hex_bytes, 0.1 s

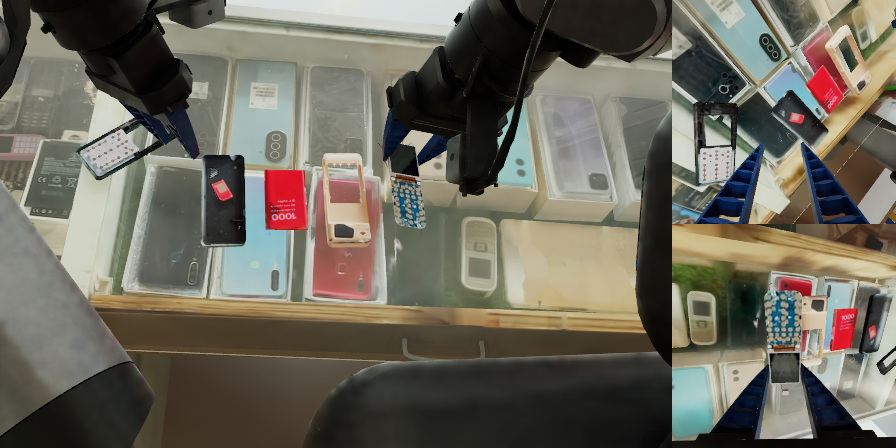R 149 630 456, -27 96 -2, -96 -27 -7, 35. L -95 625 446, 37 92 -12, 72 -37 -59, 42. Camera 690, 10 86 50, 99 -12 0

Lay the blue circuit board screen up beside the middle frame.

8037F881787980980CB937ED7B17F68617DC83B95D
